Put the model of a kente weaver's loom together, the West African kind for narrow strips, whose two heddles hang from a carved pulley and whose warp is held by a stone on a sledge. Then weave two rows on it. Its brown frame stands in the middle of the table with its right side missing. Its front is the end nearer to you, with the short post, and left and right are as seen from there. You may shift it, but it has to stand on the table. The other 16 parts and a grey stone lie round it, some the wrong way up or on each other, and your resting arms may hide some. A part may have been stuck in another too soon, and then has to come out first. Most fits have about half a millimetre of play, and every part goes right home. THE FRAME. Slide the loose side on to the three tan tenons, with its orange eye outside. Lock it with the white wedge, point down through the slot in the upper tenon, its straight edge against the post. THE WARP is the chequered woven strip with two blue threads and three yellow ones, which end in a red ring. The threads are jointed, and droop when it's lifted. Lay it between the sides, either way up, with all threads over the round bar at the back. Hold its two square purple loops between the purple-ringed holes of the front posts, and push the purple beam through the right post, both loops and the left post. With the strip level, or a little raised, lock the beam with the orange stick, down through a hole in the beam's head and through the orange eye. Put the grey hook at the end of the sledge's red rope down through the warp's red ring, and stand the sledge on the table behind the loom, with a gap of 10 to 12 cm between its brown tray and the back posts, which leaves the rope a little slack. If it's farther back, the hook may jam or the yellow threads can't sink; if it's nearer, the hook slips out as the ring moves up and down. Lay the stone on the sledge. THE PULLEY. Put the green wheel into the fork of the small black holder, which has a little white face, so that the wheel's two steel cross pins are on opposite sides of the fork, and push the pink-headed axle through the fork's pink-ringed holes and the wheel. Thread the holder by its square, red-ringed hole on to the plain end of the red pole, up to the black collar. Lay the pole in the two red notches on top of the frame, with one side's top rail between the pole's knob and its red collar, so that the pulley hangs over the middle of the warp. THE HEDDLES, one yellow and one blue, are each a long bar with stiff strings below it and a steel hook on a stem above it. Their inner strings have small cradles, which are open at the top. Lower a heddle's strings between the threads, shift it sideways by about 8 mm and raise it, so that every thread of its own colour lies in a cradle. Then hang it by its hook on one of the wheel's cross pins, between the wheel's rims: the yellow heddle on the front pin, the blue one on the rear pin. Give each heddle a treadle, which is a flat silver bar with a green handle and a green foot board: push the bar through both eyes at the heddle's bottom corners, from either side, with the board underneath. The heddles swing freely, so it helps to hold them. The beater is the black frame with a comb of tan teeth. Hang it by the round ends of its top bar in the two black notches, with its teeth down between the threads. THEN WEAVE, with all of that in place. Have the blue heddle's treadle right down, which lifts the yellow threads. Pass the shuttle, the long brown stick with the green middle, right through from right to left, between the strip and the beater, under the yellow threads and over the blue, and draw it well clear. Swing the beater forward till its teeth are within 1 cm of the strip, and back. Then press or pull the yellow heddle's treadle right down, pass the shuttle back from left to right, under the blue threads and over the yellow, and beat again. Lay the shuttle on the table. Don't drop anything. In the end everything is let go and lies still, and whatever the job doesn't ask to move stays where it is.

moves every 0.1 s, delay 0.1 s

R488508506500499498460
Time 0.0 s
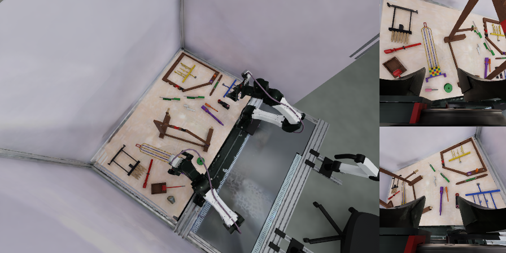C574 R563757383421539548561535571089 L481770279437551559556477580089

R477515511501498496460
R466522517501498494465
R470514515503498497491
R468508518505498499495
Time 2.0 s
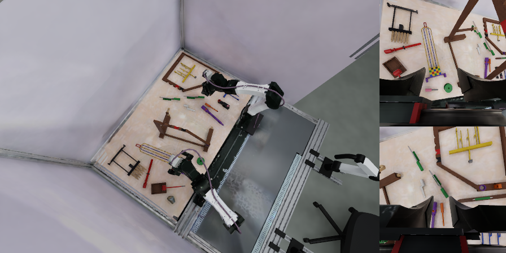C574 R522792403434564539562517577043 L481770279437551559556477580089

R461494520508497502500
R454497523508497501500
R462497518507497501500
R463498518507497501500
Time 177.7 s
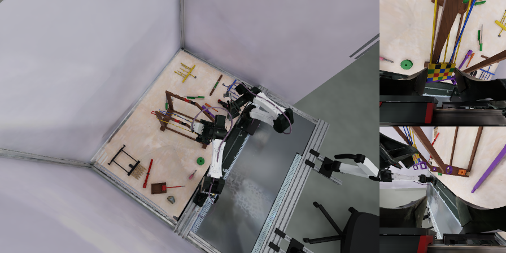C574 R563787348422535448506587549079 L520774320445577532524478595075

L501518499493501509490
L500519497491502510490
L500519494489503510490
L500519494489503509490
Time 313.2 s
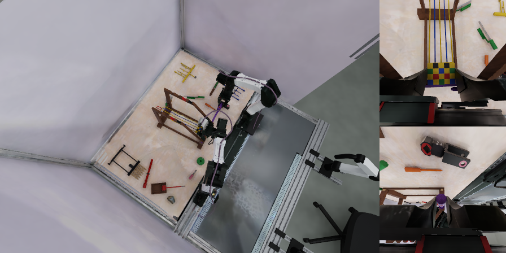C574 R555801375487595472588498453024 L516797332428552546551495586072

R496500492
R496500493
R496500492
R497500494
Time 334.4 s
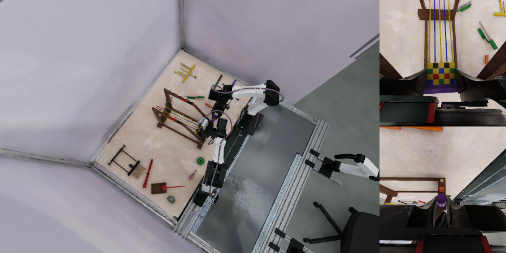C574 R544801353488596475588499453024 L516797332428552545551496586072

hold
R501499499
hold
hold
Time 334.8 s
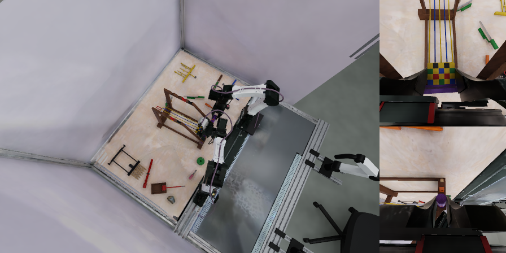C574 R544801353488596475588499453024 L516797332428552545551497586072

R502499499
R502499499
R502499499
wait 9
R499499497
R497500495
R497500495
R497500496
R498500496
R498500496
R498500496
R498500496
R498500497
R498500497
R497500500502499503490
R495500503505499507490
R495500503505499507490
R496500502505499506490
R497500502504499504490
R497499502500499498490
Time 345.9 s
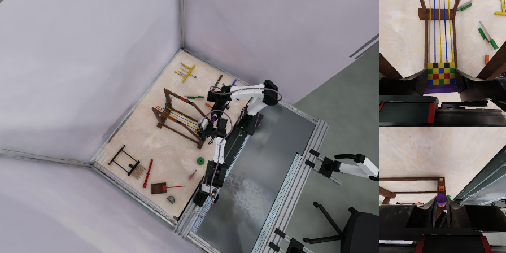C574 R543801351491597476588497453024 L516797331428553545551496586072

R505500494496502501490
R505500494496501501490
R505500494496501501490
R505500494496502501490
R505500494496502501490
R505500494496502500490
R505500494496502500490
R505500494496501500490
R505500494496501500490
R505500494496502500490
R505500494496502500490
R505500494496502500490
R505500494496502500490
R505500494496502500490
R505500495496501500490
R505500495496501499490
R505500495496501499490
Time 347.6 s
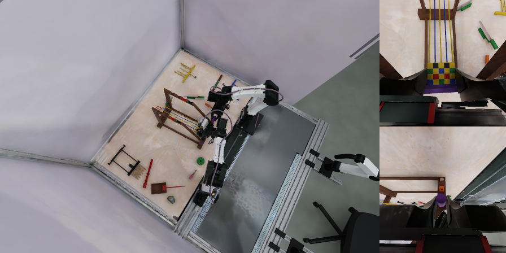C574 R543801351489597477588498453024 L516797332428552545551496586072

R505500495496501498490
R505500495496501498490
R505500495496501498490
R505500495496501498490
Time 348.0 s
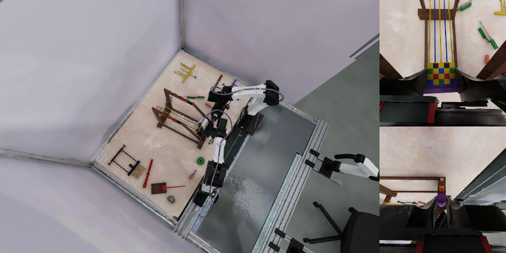C574 R543801351488597477588499453024 L516797332428552545551496586072

R505500494496501498490
R505500493496501498490
R505500493496501498490
R505500493496501498490
R505500494496501498490
R505499494496501498490
R505499494496501498490
R505499494496501497490
R505499494496501497490
R505500494496501497490
R505500494496501497490
R505499494496501497490
R505499494496501497490
R505499494496501497490
R505500494496501497490
R505500494496501497490
R505500494496501497490
R505499494496500497490
R505500494496501497490
R504499494496501498490
R505500494496500497490
R505500494496500498490
R505500494496501497490
R504499494496500498490
R504499494496500498490
R505500494496500497490
R504499494496500498490
R504500494496501498490
R504499493496501498490
R504500493496500497490
R504500493496500497490
R504500493496500498490
R504499493496501498490
R504499493496500498490
R504499493496500498490
R504500493496500498490
R504499493496500498490
R504500493496500498490
R504500493496500498490
R504500493496500498490
R504500493496500498490
R504500493496500498490
R504500493496500498490
R504499493496500498490
R502500496498500498524
R501501499499500499524
R501501501500500500523
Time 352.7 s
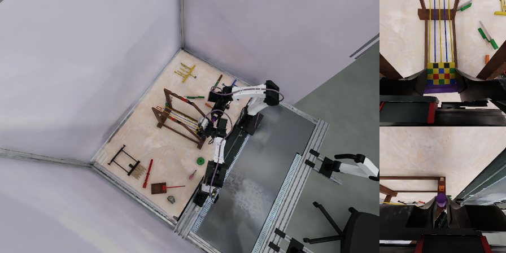C574 R543800350488596474588498453034 L516797332428552545551497586072

R502505511505501499500
R503507515508501498500
R504508516509501498500
R504508516509501497500
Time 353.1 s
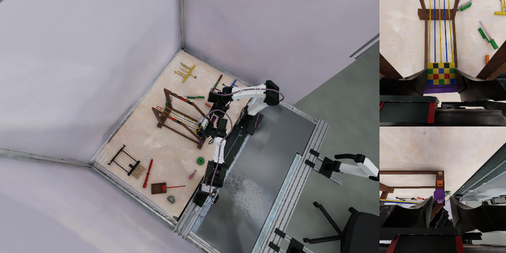C574 R542799347486594469589497454047 L516797332428552545551496586072

R504508516509501497500
R505508516509501497500
R505508516509501497500
R505508516509501497500
R505508516509501497500
R505509516509501497500
R505508516509501497500
R505508515508501497500
R505507514508501497500
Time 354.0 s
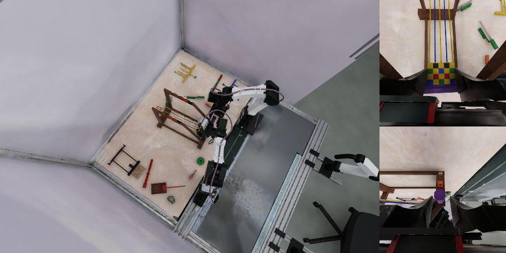C574 R542799347486594470589498454047 L516797332428552545551496586072

R505507513508500497500
R505507513507500498500
R505507513507500498500
R504507513507501497500
R504506512507500498500
R504506512507500498500
R504506512507500498500
R504506512507500498500
R504506512507500498500
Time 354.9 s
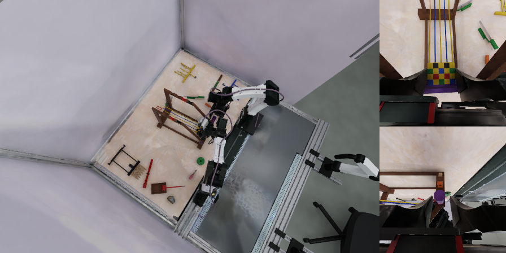C574 R542800348487595470589498454047 L516797332428552545551496586072

R504506511507500498500
R503505509505500498500
R503503506503500498500
R502502504
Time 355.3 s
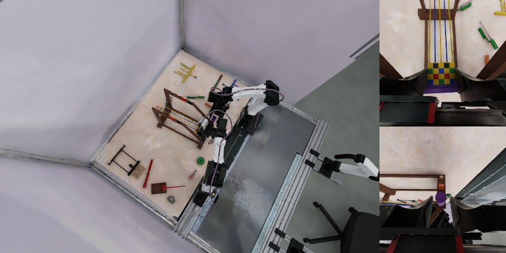C574 R542801349487596474589499453047 L516797332428552545551496586072

R502502503
R502502503
R502502503
R503493505
R504485507
R504476508
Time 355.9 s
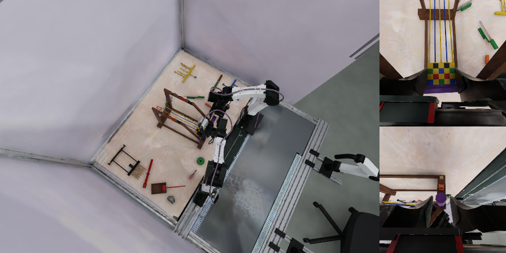C574 R543801350488596474588499453047 L516797332428552545551496586072

R502469509
R502475507
R503484504
R503493502
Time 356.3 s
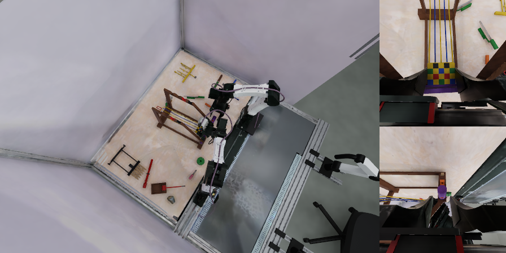C574 R543794352488596475588499453047 L516797332428552545551496586072

R501495502
R499494502
R498494503
R498494503
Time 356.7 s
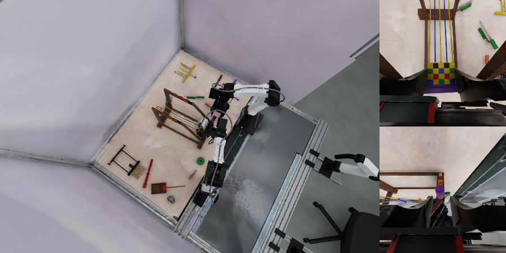C574 R544794352489596474588497453047 L516797332428552545551496586072

R497494503
R497494503
R497494503
R497494503
R497494503
R497494503
R497495503
R498496502
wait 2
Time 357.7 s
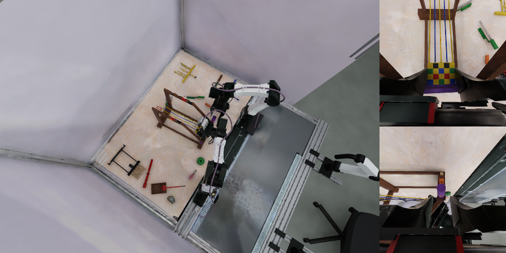C574 R544793352488596475588499453047 L516797332428552545551496586072

hold
R497494512503493501484
R494488523505486502484
R492486532507479502488
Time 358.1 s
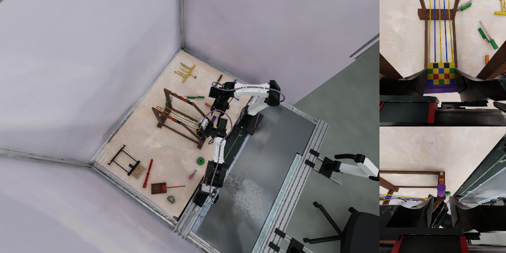C574 R543791354488596476589500455037 L516797332428552545551496586072

R494490533508474500500
R499498528507471498500
R502503525506470497500
R502512521504469497500
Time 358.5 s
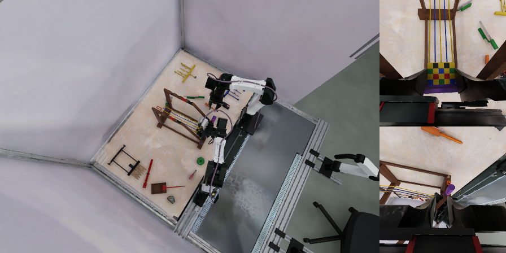C574 R538786365488597481596507474031 L516797332428552545551496586072

R502518519502469496500
R501523517501469497500
R499525516501470497500
R498525516501470498500
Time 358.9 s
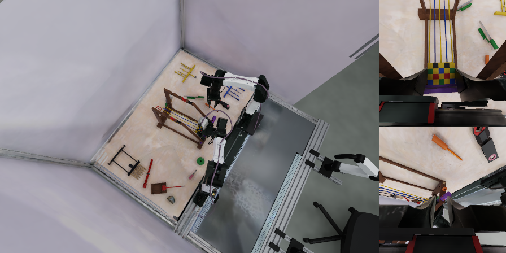C574 R538790371495598481600505501031 L516797332428552545551496586072

R496525517501470499500
R494525518501470499500
R494526519501470500500
R493526519501470500500
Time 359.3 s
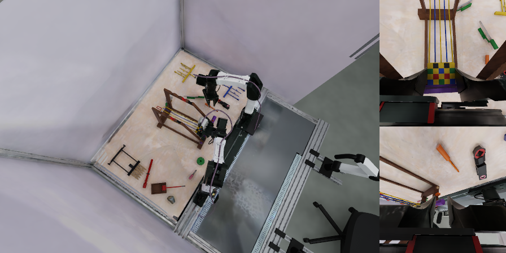C574 R537796375503598481596502528031 L516797332428552545551496586072

R494526519501470500500
R493526519501471500500
R493527520501471500500
R494526519501472500500
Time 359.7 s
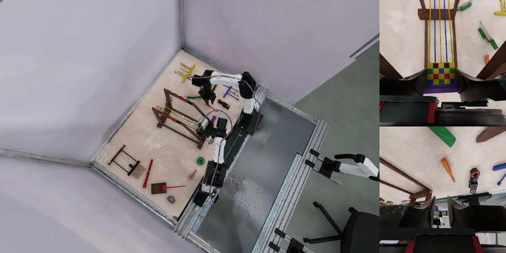C574 R535803380509598482585502553031 L516797332428552545551496586072

R495524517501475500500
R495520515501479500500
R496515511501485500500
R496513509501488500500
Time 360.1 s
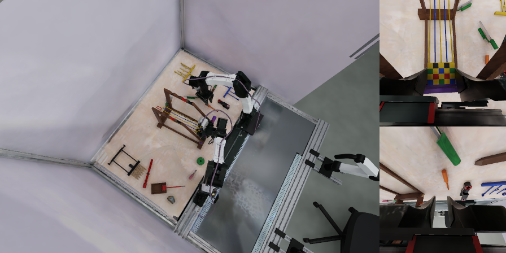C574 R534808384512598485571502571031 L516797332428552545551496586072

R497513508501489500500
R496514507501489499500
R496515508501489499500
R495516507501489499500
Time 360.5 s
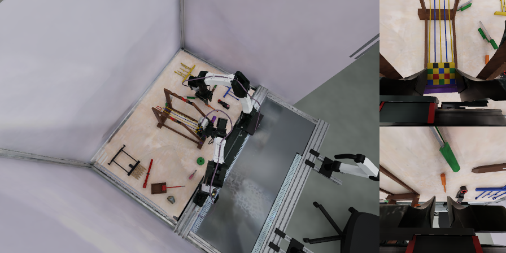C574 R533810386514598487563502577031 L516797332428552545551496586072

R496515507500490499500
R497512504500493500500
R497510503500496500500
R498508501
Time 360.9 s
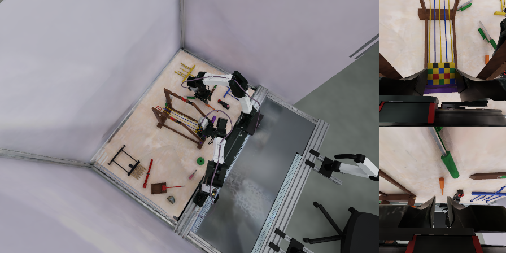C574 R533812388515598488557501582031 L516797332428552545551496586072

R498507501
R499507500
R499507500
R498507500
R498507500
R498507500
R499507500
R499507500
R499507500
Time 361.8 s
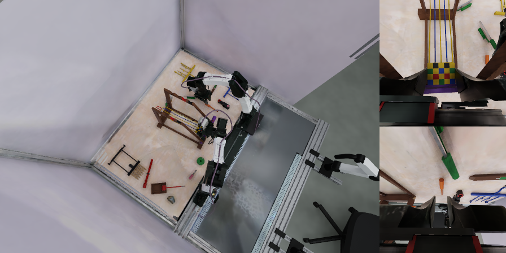C574 R532812388514598488556502583031 L516797332428552545551496586072

R499507500
R499507500
R500507500
R500506500
R499506500
R500506499
R499506499
R500506499
R500506500
R500506500
R500506500
R500506499
R500506499
R500513499
R501521499
R501526499
R504529498
R504527498
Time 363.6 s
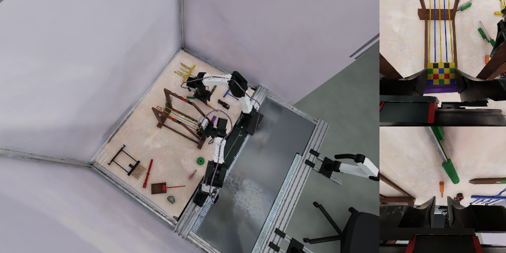C574 R532815389513599489556502583031 L516797332428552545551496586072

R504521498
R504518498
R504517497
R505519497
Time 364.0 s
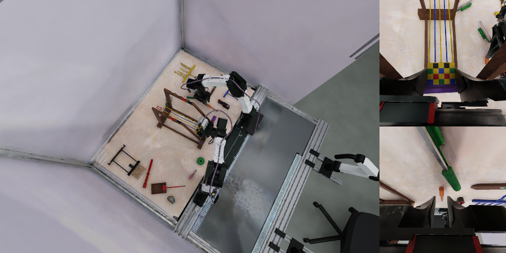C574 R531819389513599489556502583031 L516797332428552545551496586072

R506520497
R506520497
R506517497
R506513497
